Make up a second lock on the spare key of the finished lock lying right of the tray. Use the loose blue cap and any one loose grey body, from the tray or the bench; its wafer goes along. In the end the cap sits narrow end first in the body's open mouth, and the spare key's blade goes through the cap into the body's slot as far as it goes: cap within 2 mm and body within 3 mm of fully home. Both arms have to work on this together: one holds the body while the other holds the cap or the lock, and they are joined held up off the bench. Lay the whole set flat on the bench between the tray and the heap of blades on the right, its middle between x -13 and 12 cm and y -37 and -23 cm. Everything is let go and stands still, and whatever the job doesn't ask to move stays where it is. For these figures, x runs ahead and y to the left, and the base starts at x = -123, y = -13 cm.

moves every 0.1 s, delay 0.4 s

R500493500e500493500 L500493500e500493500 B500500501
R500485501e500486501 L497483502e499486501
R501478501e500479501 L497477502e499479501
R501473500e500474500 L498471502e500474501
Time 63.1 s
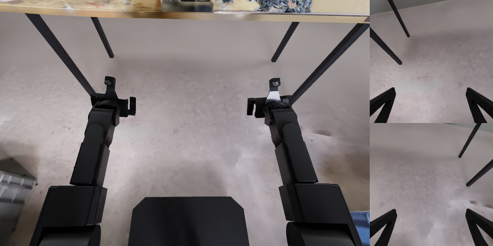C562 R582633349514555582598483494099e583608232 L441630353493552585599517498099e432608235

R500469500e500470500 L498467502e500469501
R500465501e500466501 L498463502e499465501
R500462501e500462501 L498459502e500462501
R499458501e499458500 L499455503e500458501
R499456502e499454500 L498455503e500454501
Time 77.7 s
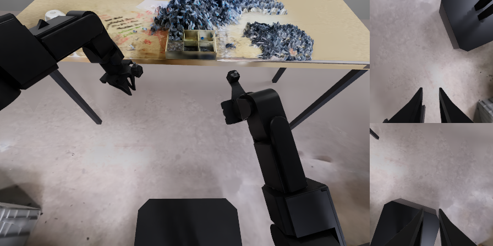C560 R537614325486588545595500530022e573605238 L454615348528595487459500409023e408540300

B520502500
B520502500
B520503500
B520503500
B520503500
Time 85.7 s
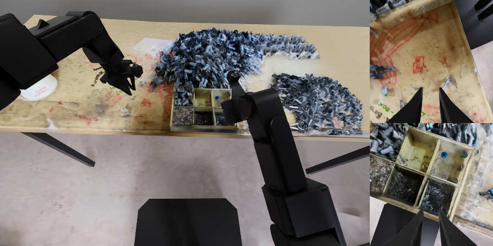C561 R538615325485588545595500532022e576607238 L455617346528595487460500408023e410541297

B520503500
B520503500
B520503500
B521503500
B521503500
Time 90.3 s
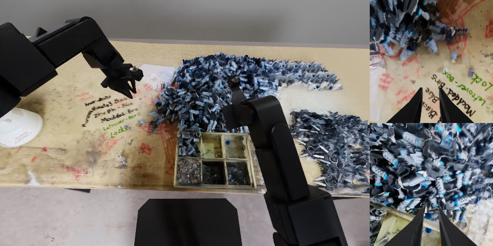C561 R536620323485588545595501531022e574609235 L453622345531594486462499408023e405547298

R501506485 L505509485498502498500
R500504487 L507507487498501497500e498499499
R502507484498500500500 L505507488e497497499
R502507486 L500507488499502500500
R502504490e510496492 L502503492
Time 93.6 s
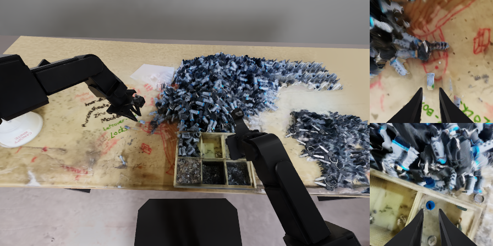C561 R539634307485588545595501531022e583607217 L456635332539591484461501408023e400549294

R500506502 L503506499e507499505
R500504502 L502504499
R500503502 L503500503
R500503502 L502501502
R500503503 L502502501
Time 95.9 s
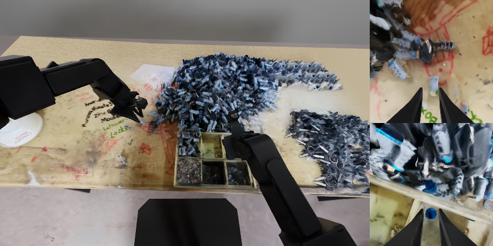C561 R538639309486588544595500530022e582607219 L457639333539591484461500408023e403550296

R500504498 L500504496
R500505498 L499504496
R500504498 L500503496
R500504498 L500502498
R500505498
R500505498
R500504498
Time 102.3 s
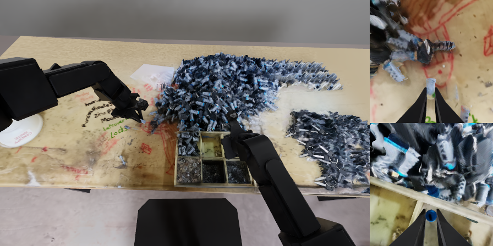C561 R537639310484586548595500531015e582607219 L458640332539591483461500408011e404550296

R505513490496501499500
R505513490496501499500
R505513490496500499500
R505513490496500499500
R505513490495501499500
R506513490496501499500
R505513490496500499500
R504510492496500499500 L500496500
R503507495496501499500 L500492500
R503504497496501499500 L500487500
R501502499497500499500 L501481502
R501500499 L500472504
R501497499 L502467506
R501494499 L507467503503499497500
R500491499 L513470500503498496500
R501486498 L522476493504495490500
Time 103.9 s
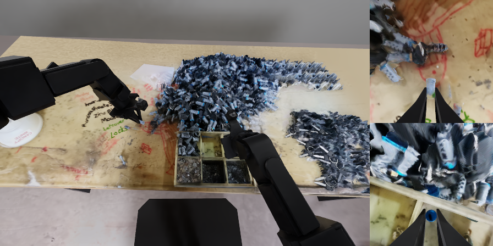C561 R537639310485588545595500531015e582607220 L457637330537591481461497408011e402549295

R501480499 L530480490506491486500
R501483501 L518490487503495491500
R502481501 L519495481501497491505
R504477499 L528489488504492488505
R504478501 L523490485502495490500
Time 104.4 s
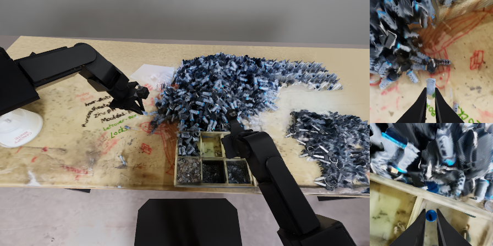C561 R538638309486590542595500531015e582607220 L464624332547588490468506405009e397547292

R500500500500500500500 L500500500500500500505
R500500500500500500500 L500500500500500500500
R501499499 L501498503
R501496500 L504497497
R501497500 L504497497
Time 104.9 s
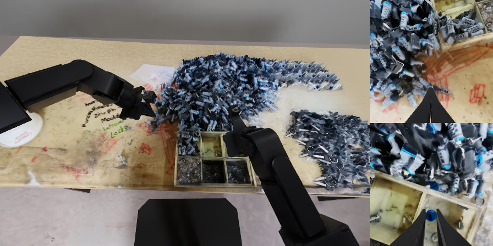C561 R537632308486589543595500532015e582607221 L474622325560580497478513403000e392551285

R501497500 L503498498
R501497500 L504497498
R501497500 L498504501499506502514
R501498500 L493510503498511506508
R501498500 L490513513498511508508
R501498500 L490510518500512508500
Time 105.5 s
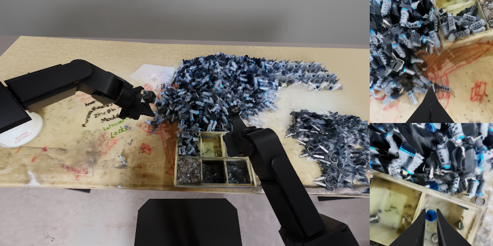C561 R537632308486590542595500531015e582607221 L474622326559581499479514403000e393551286

R500498500 L494505514500505505500
L494505511499504504507
L492507508499507505507
L494507512500506505500
L498502510501504503500
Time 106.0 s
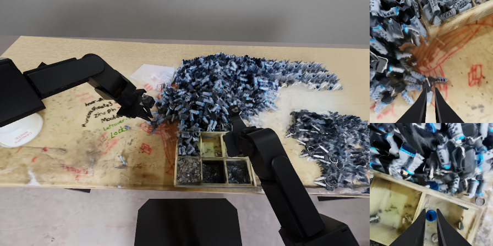C561 R537632308486589543595500531015e582607221 L470627326550585485459508409011e398550292

L497502507500503503507
L495503507499504503507
L495503509500504504500
L496503510501504504500
L495503508500504504500
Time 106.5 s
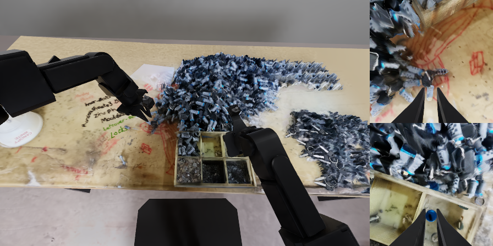C561 R537632308486589543595500531015e582607221 L467631328543588479449504414018e403548297

L497501508500502503500
L499498507
L499497506
L499498506
L499498506
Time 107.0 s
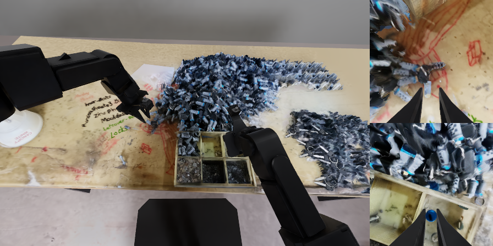C561 R537632308486589543595500531015e582607221 L465633329536589474442500419022e407546300

L499498506
L500498504
L500499502
hold
hold
hold
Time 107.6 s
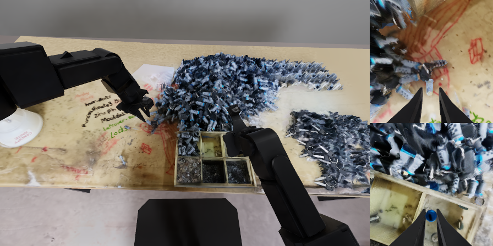C561 R537632308486589543595500531015e582607221 L465633330536590474442500419022e408546301

hold
L499502501
L499506502
L499505501
L500505500
L500506500
L499507499
L499508498499499500500
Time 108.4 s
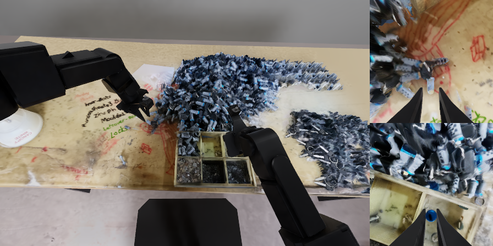C561 R537632308486589543595500531015e582607221 L464634331535590475442500419022e409546301

L499509498
L499508498
L500506496
L500505495
L500505495
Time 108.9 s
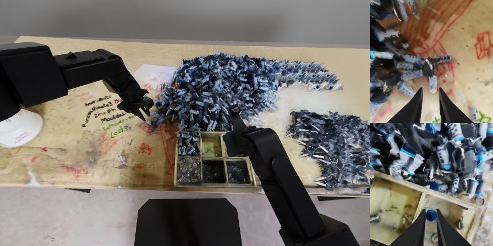C561 R537632308486589543595500531015e582607221 L464636333535590476442500418022e410546302

L501504495
L501504495
L501503496
L500502498
L500500499
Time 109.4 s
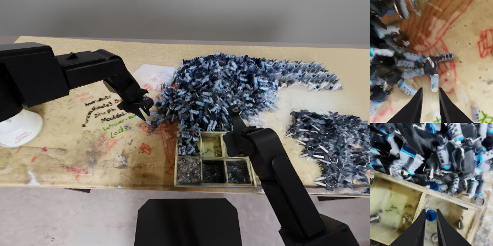C561 R537632308486589543595500531015e582607221 L464637333535590476442500418022e411546302

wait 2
L501500498
L501501497
L501502497
L501503498
L501503500
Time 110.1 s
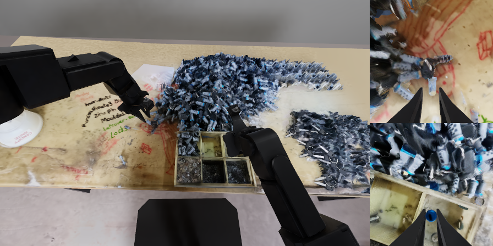C561 R537632308486589543595500531015e582607221 L464638332535590475442500418022e411547302

L501503500
L500504500
L499505500
L499503500
hold
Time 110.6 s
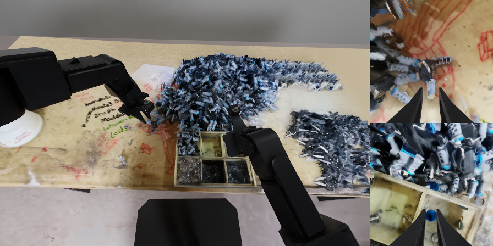C561 R537632308486589543595500531015e582607221 L464639331536590475443500418022e411548302

hold
hold
hold
hold
L500500500500500500495
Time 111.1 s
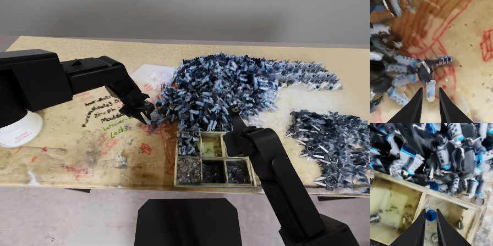C561 R537632308486589543595500531015e582607221 L464640331536590475442500418022e411549302

L500500500500500500495
L500500500500500500490
L500500500500500500491
L500500500500500500493
L500500500500500500495
L500500500500500500495
L500500500500500500495
L500500500500500500505
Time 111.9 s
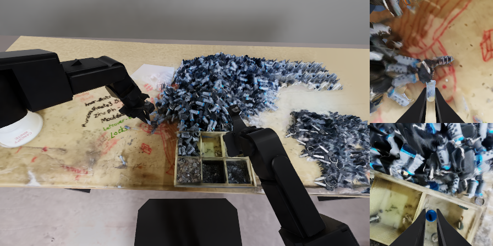C561 R537632308486589543595500531015e582607221 L464641331536590475442500418011e411549302

hold
hold
hold
R501495499 L498499502
R502491498 L495498503
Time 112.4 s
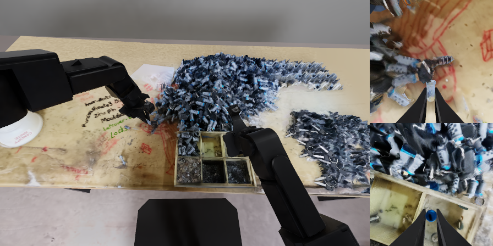C561 R537632308486589543595500531015e582607221 L464641331536590475442500418010e411549302

R502488498 L494495504
R504488498 L493492505
R505487499 L492487505
R505487499 L492482506
R505486499e511496506 L496473506
R504484500e513496508 L497466505
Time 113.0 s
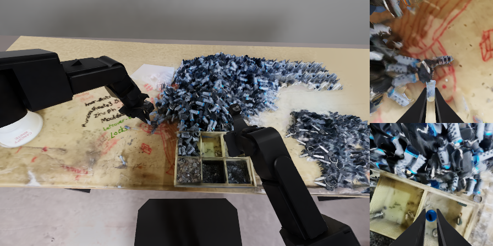C561 R537629307486589542595500532015e582607221 L464640331536589474442500418010e411548302

R503482501502497502500 L502463503
R498480502502496507500 L506462502502500498500
R502479502502496508500 L516466497501497493500
R505477504503497509500e524490507 L522470494500493488500
R506476505504497508500e527488509 L525477489499492486500
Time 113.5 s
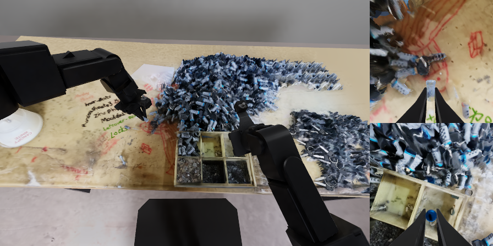C561 R539623306485590542595502531015e585606222 L462634331534590473443497418011e409545301

R505478503503496506500 L526486482497492487500e486507488
R501484502502497505500 L518491485497495491500e491502493
R501483503503498506500e519490509 L517489487499496492500
R502480503502497508500e527486511 L523486487498492489500
R505484502502496502500 L517490484498496491500
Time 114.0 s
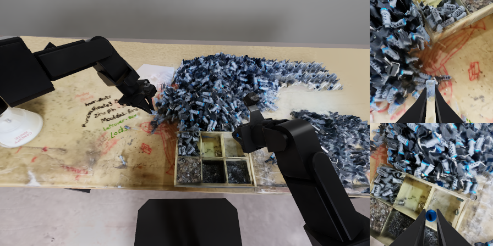C561 R538614305467585541591517538015e593603224 L474621329551583476453504412011e403545298

R501484503503497504500 L519489484498496490500
R499481502502497508500 L525484488498492488500
R503484503502498506500e522486509 L519486486498495491500
R504483504503498505500e527482511 L519488484498496491500
R503483500502495504500 L525483487498493487500
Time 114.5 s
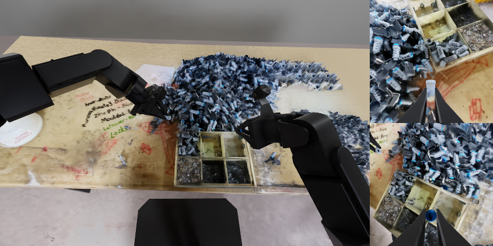C561 R537607306455580541587527543015e601599227 L486618323566572479464506407011e401550294

R499485501502497505500 L519486486499496490500
R500484503502498506500 L520487483498496490500
R500480502502497509500e514488505 L527482486498492487500
R503484504503498505500e516487507 L522485484498496490500e499518486
R506488503502497502500 L523486480497497490500e502521486
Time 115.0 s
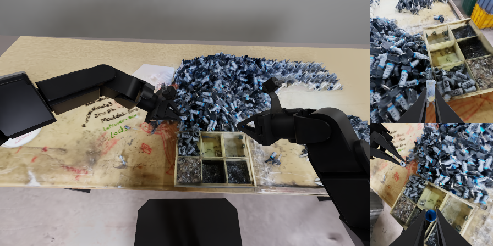C561 R537600305444573540580537547015e609594229 L498614318580558486478508403011e400557290

R498486502501497507500 L531480486498493486500
R501489504502499506500 L526481483498496488500
R501493504501499504500e505495501 L527482481498497489500
R499496502500499503500e505496502 L527480487498494488500
R501498502500499501500 L526481484498496488500
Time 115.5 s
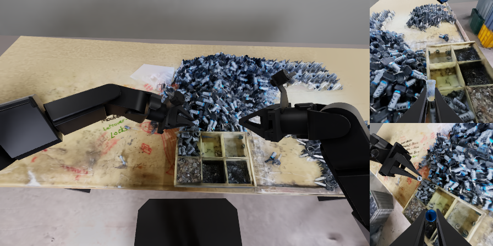C561 R536593305433564537572546552015e612591229 L509611313590544496493506400011e400566284

R499501501 L522484483498497490500
R499504502 L517484490500497491500
R498505502 L516484491500498492500
R498506502 L513486492500498493500
R499506503 L510486493500498494500
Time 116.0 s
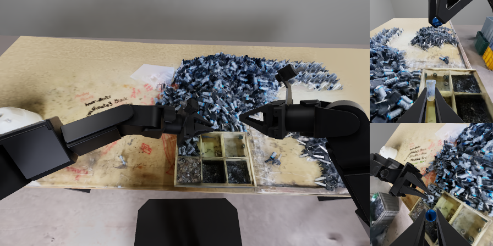C561 R534589305428558537568549554015e613590229 L521607307596528504504501400011e405576278

R500506503 L508488495500499495500
R499507503 L505488496500500496500
R497509503 L502489499
R496511502 L500490499
R495511501 L500490499
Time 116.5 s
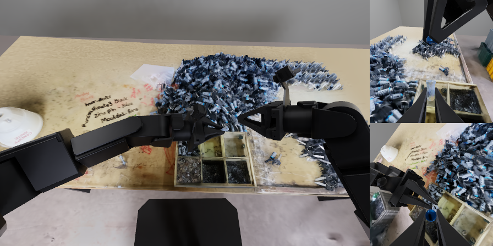C561 R534590305427558537567549555015e613591229 L527605304598520510510499401011e408582275

R497508502 L500491499
R499507501 L500491499
R500506501 L500494499
R500505501 L499496500
R500506501 L499498500
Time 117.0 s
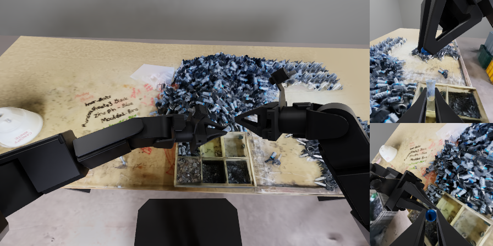C561 R532591306428558537567549556015e612591230 L528604303598518510510498401011e409583274

R500505501
R499504501
R499503500
hold
hold
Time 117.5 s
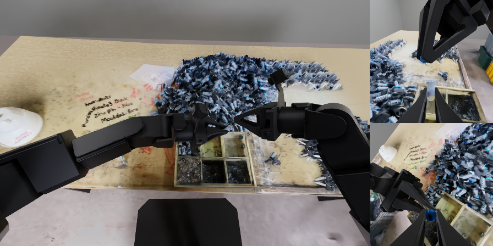C561 R532592306428558537568549555015e612591230 L529602303598517510510499401011e409583274

hold
hold
R500502498
R500504496
R501506495
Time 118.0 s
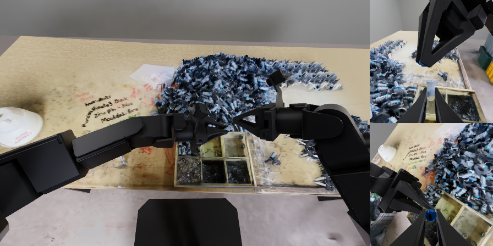C561 R532593306428558537568549555015e612592229 L529602303598516510510499401011e409583274

R501505495
R500506497
R498506499
R498504500
hold
hold
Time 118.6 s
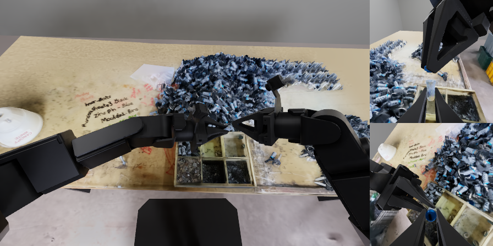C561 R532595304428558537568549555015e611592227 L529602303598516510510499401011e409583274

hold
hold
R499500500
R498501499
R498501499
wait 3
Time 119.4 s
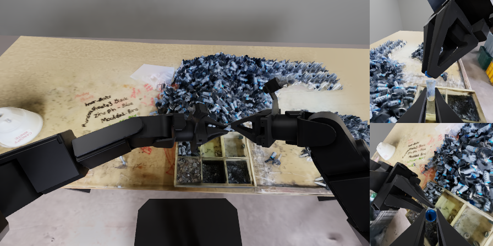C561 R531597304428559537568549555015e611592227 L529602303598516510510499401011e409583274

R499500501
R498501501
R497502501
R498502501
R498502500
R498503500
R498503500
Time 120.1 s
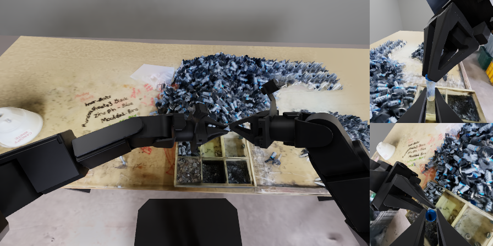C561 R530598304428559537568549555015e610593226 L529602303598516510510499401011e409583274

R497504499
R498503499
R498502499
R499501499
R499501499
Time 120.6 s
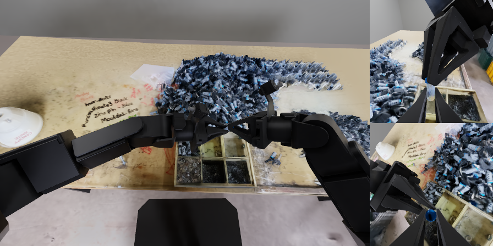C561 R529599304428558537568549555015e610593226 L529602303598517510510499401011e409583274

R499501499
R499501499
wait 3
R498503499
R497504500
R496505499
R496505499 L501498500
R497504499 L502497499
R497504498 L503497498
R497503498 L503497498
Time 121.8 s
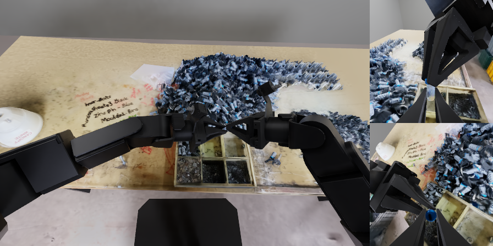C561 R529599304428558538568549555015e609593226 L528602303598518510511499401011e408583274

R498503498 L503496498
R497503498 L503496498
R498503498 L503496498
R498503498 L502496498
R498503498 L502496498
R498503498 L503496498
R498503498 L502496498
R498503498 L502497498
R498503498 L502496498
R498503498 L502496498
R498501499 L502496498
R499500500 L502497498
L502496499
L502497499
R499499501500500500516 L502497498
R499499501500500500516 L502497498
R498499501500499501510
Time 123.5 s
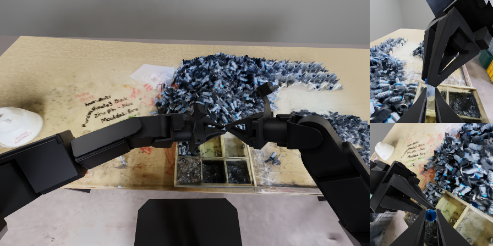C561 R528600305428558538568549555015e609594226 L527603303598518511511498401011e408583274

R497499500 L499501503
R498499500 L498502505
R498499500 L498503505
R505489501 L498503504
R512480501 L498503505
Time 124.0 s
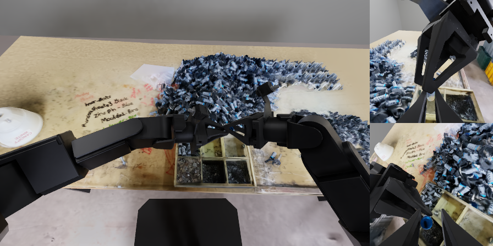C561 R529600305428558538568549554029e609594226 L529602302598517509509498400011e409583274

R517479502503498498500 L497503505
R519480502505496495500 L495506506500498503500
R521485502506491492500 L492509508500498503500
R522489502508487490500 L493508507500499503500
R522495503507486488500 L493507506503499503500
R521501503505486488500 L492506507505499503500
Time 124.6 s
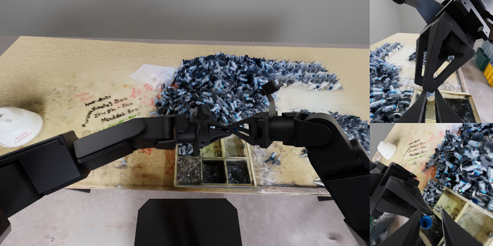C561 R531598303427559534566552554030e611592227 L530600301599514508508498400011e409583274

R519502502505486489500 L491503505509501502500
R520504501505487489500 L491499505512502501500
R520504500505486489500 L490498506512502501500
R520504501505486488500e520470517 L491498504513502501500
R520503502505487488495e520469518 L492498504513502501500
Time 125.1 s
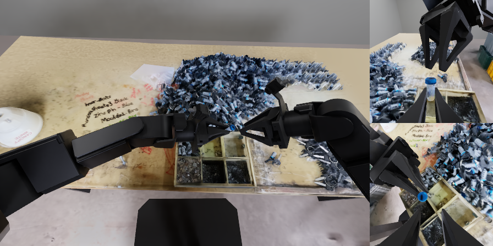C561 R538598301430568521557536574030e621582232 L529600302598515509508504400011e409583275

R522503501506486488495 L492497502512502501500
R520503501506486489500 L492496502512502501500
R521505502506487488500 L492494500513503501500
R521503503506487488500e512475517 L492494501513503501500
R521503503506486488500e512473518 L492494501513503500500
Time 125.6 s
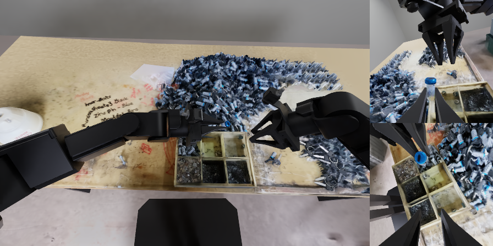C561 R545602298439579507539522590027e629572239 L526599305599513509505528404011e406579276

R523503502506486487500 L493495501513503500500
R520504502506487488500 L493496501513503501500
R519503501506486488500 L493495501513503501500
R520502502506486489500e507477514 L492495500512503501500
R521502503506487489495e508475515 L492496499512503501500e494497497
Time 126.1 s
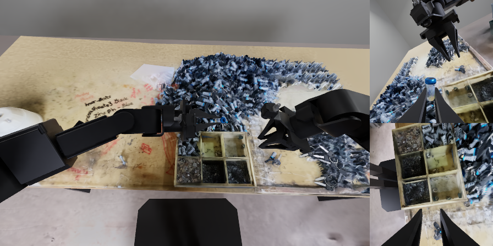C561 R552607295453588498515510598025e632564246 L522595307599510507501550413011e403576277

R524502502506486487495 L493496500513503500500e494497497
R521503502506486488500 L493494502512502499500
R518502502506486489500 L492497500512502501500
R517502502506486489500e503484511 L492496500513502501500
R515503502506486490500e503483512 L493494501513503500500
